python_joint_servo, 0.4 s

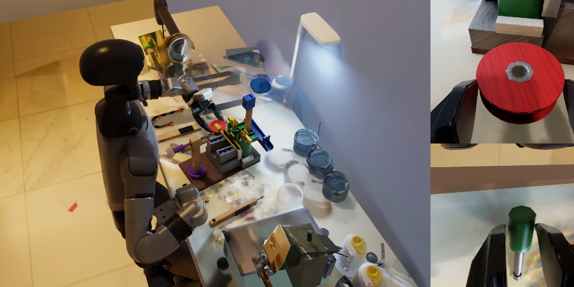R joints 9 -49 -3 -36 -41 -71 67, 104 -128 16, 8 39 -92, -13 92 38, 20. L joints -17 49 -8 14 -27 0 -67, 280 138 37, 32 -86 -41, -94 -35 0, 53. Camera -43 -771 1028, 22 63 -75, 94 -33 0
right.servo_j([0.151, -0.857, -0.044, -0.625, -0.724, -1.234, 1.167])
right.gripper.move(0.020)
left.servo_j([-0.300, 0.855, -0.147, 0.249, -0.468, -0.002, -1.171])
left.gripper.move(0.053)

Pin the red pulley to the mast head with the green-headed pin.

right.servo_j([0.139, -0.865, -0.020, -0.621, -0.721, -1.218, 1.175])
right.gripper.move(0.000)
left.gripper.move(0.013)
